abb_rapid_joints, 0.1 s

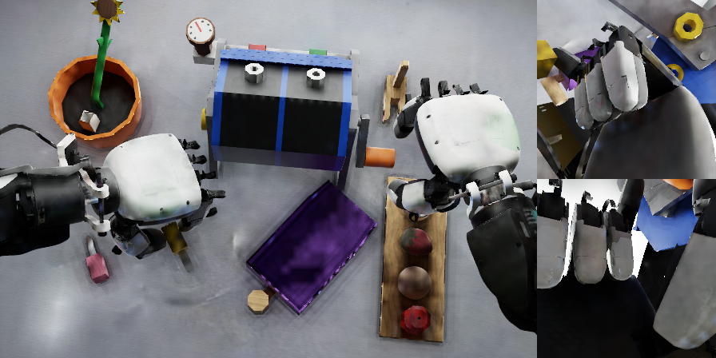R joints -35 -62 58 55 35 -97, 491 -98 103, 10 77 -63, -99 -2 -17, 47, tips 43 109 69, 45 38 76, 27 74 5, 40 74 -9, 51 73 -27. L joints 45 -61 77 61 -37 7, 390 154 38, -58 -41 -71, 59 -81 -1, 17, tips 36 -94 68, 35 -50 69, 12 -75 5, 24 -76 -10, 38 -78 -26. Camera 229 24 890, 27 3 -96, 11 -99 0
T_ROB_R: MoveAbsJ [-35.2,-62.5,58.4,54.5,35.2,-96.8], vmax, fine, tool0;
T_ROB_R: g_MoveTo 46.5;
T_ROB_R: Set_thumb [43.2,109.1,69.4];
T_ROB_R: Set_index [45.5,37.5,75.9];
T_ROB_R: Set_middle [26.8,74.4,4.5];
T_ROB_R: Set_ring [40.2,74.2,-9.0];
T_ROB_R: Set_little [51.3,72.9,-27.0];
T_ROB_L: MoveAbsJ [45.0,-60.8,76.6,61.1,-37.5,6.6], vmax, fine, tool0;
T_ROB_L: g_MoveTo 16.8;
T_ROB_L: Set_thumb [36.0,-94.0,67.6];
T_ROB_L: Set_index [34.8,-50.0,69.2];
T_ROB_L: Set_middle [12.3,-74.6,4.9];
T_ROB_L: Set_ring [24.2,-76.4,-9.7];
T_ROB_L: Set_little [38.0,-77.5,-25.9];

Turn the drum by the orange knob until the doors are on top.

T_ROB_R: g_MoveTo 43.7;
T_ROB_R: Set_thumb [43.1,109.9,69.5];
T_ROB_R: Set_index [45.4,36.7,76.0];
T_ROB_L: MoveAbsJ [43.7,-59.1,75.3,61.2,-37.0,6.6], vmax, fine, tool0;
T_ROB_L: g_MoveTo 0.0;
